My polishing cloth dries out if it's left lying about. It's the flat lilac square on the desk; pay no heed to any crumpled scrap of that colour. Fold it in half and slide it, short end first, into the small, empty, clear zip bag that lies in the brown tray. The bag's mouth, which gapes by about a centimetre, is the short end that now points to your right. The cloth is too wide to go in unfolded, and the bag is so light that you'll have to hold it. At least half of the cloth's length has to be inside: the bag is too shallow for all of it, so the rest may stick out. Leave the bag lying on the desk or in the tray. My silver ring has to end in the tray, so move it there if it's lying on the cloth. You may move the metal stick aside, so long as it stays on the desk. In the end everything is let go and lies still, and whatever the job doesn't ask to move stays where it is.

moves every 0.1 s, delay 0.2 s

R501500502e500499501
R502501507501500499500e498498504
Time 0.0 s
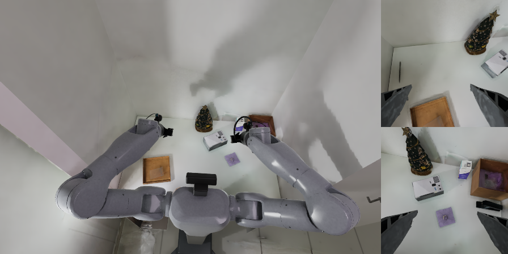C556 R565723383498583555600496509082e602655280 L465722394509582556598502481083e421651291

R504501514503500499500e496495508
R506502521504499498500e494493512
R509504527505498497500e493492517
R509507531505496496500e491491522
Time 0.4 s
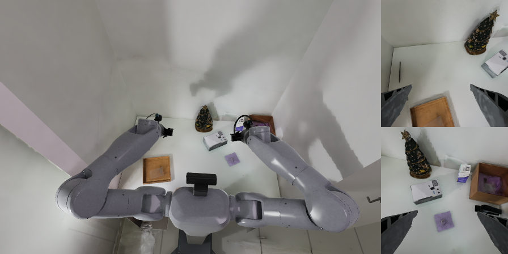C556 R566723388499581558599495510082e601654282 L465722394509582556598502481083e421651291

R509510534505494495500e489490526
R508514536505492493500e487490530
R505518535505490492500e486491533
R501523532503486491500e486493536
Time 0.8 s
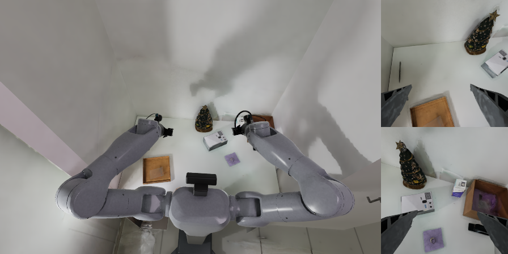C556 R569725401499576565598487517082e598651290 L465722394509582556598502481083e421651291

R498529528501482490500e485496538
R495536523500479490500e484498540
R491543515497476489500e483501541
R489550505494474489500e483504542
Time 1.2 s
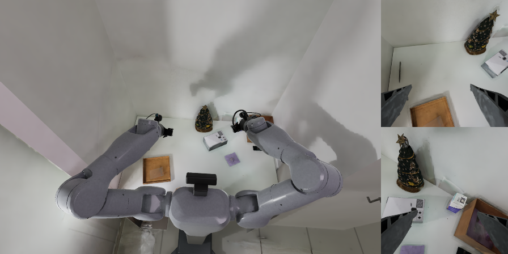C556 R569733414492572569588473538082e593648305 L465722394509582556598502481083e421651291

R488555496491473489500e483508542
R491560485488472488500e483511541
R493560476486471489500e483513538
R498558469485471489500e484515536
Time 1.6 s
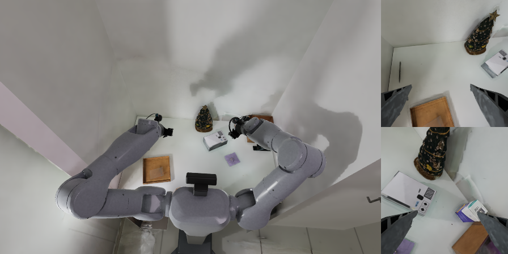C556 R564752416479580556561466571082e587650321 L465722394509582556598502481083e421651291

R503555464484473490500e485516533
R507550461483475491500e486517529
R511543462484478491500e488516525
R512534465486481492500e489514521
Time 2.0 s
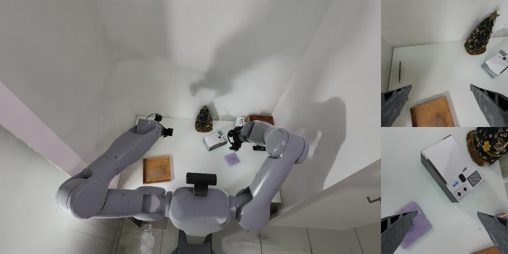C556 R562774403473592527521479595082e582656334 L465722394509582556598502481083e421651291

R511526470488484494500e491512516
R510518478491488496500e494510512
R507511487495493497500e496506507
R503505495498498498500e498503503
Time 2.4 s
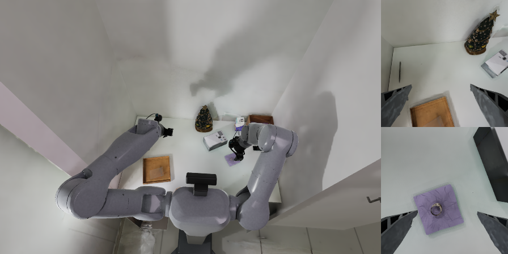C556 R566786389478597502494496600082e579661342 L465722394509582556598502481083e421651291

R501502498
hold
hold
hold
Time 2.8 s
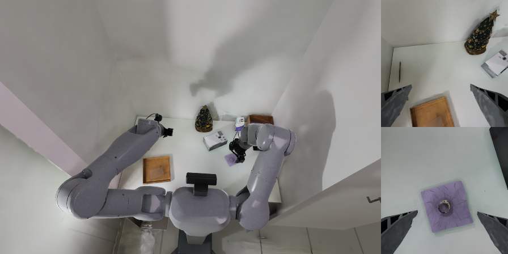C556 R567788387480598498490500600082e578662344 L465722394509582556598502481083e421651291

R500502499500504500460
R500504498500508500460
R500504498500509501469
R501503499500506501488
R501503499500505500500
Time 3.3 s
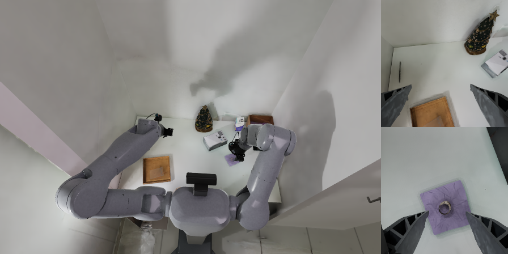C556 R567789387479598500497500600046e578662344 L465722394509582556598502481083e421651291

R501504498499506500500
R500505498499507500500
R501505498500506500500
R500505498500505500500
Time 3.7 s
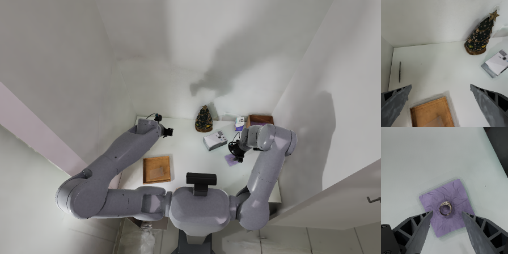C556 R567790387479598501506500600039e579662344 L465722394509582556598502481083e421651291

R500505499500504500500
R500505499500503500500
R500505499
R500505499500502500500
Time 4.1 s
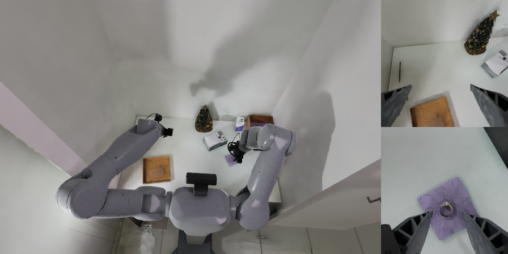C556 R567792386480598503512500599039e579663344 L465722394509582556598502481083e421651291

R500505500
R500505499
R500505500
R500503500
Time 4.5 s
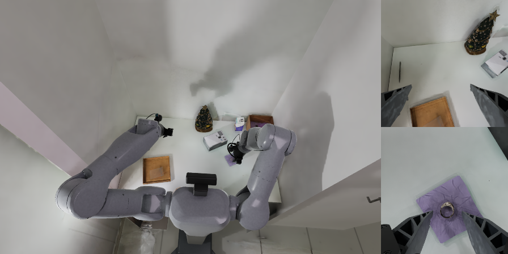C556 R567794386480598503514500599039e580664345 L465722394509582556598502481083e421651291

R500503501
R499503501
R499503501
R500502500
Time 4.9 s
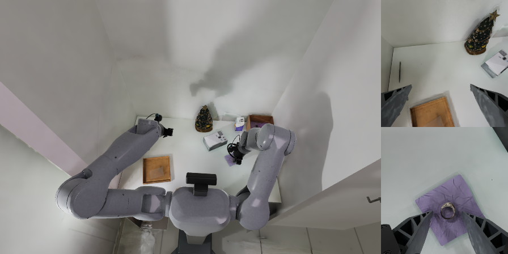C556 R567796386480598503515500599039e580665346 L465722394509582556598502481083e421651291

R500500500
hold
hold
hold
R500499500
R500498500
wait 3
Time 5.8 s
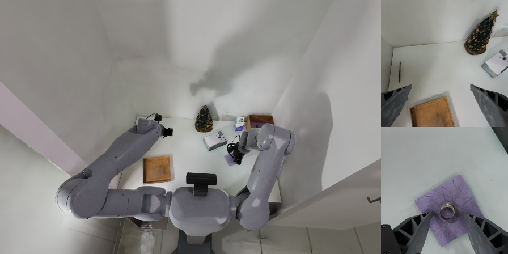C556 R567796386480598503515500599039e580665346 L465722394509582556598502481083e421651291

hold
hold
hold
hold
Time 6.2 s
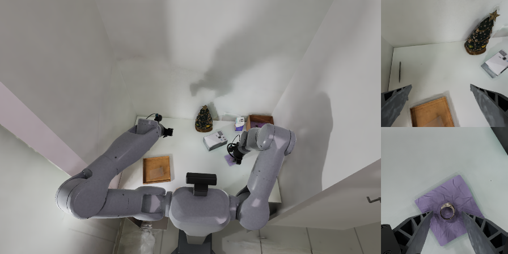C556 R567795386480598503515500599039e580665346 L465722394509582556598502481083e421651291

hold
R500500500500500500472
R500500500500500500472
R500500500500500500483
R500500500500500500491
R500500500500500500491
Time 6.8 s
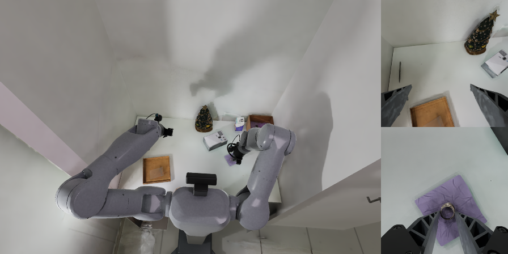C556 R567795386480598503515500599020e580665345 L465722394509582556598502481083e421651291

R500500500500500500491
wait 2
R500492500
R500484500
R491475499501502501490
R481471497501504502490
R467468494502504502490
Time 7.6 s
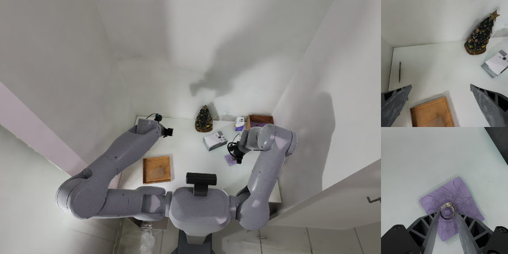C556 R566791386479598503515500599020e579662343 L465722394509582556598502481083e421651291

R460466492502504502490
R455466490502503502490
R455466490502503501490
R457469490502502501490
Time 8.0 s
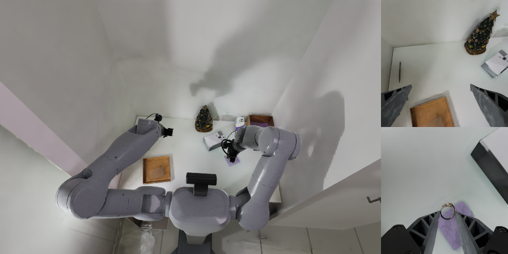C556 R553779383476597506523500597020e576654335 L465722394509582556598502481083e421651291

R460472491502502501490
R468478493502503502490
R475482495502503502490
R487490497
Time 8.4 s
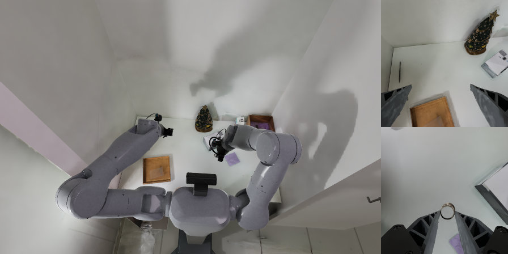C556 R536767379474596509528499596020e571647326 L465722394509582556598502481083e421651291

R496497500
hold
hold
R497501504e497501503
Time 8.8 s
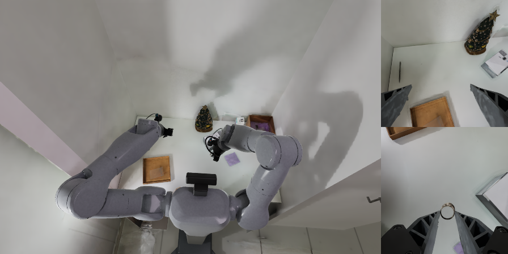C556 R531764379473596510530498595020e569645324 L465722394509582556598502481083e421651291

R488505512503501499490e492504510
R475510523506502500490e486508519
R461515528507501501490e480513528
R448521531507502502490e475520535
R435526527507503503490e471526538
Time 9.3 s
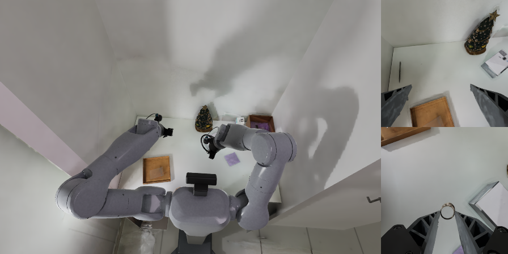C556 R525766386473595517533492594020e566648329 L465722394509582556598502481083e421651291

R425530519506504505490e468532539
R416532508504505506490e466538538
R413532496502506507490e465543535
R413531483499507508490e465545530
